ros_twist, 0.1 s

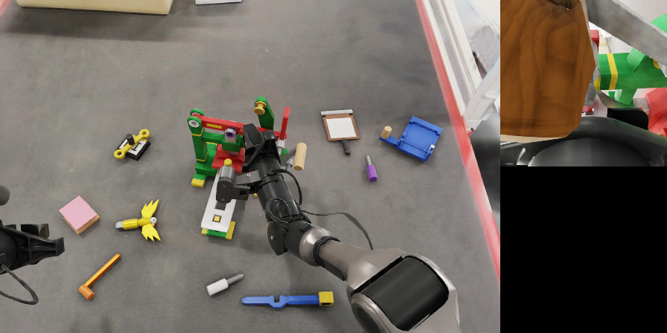R 523 -19 164, 97 25 0, -1 5 -100, 22. L 278 310 235, 66 2 -75, -3 100 0, 42. Camera 22 -23 795, 56 0 -83, 1 -100 0

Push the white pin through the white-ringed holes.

right_twist: {linear: {x: -0.004, y: 0.002, z: -0.027}, angular: {x: 0.17, y: 0.15, z: 0.03}}
right_gripper: {position: 0.000}
left_twist: {linear: {x: 0.000, y: 0.000, z: 0.000}, angular: {x: 0.00, y: 0.00, z: 0.00}}
left_gripper: {position: 0.041}
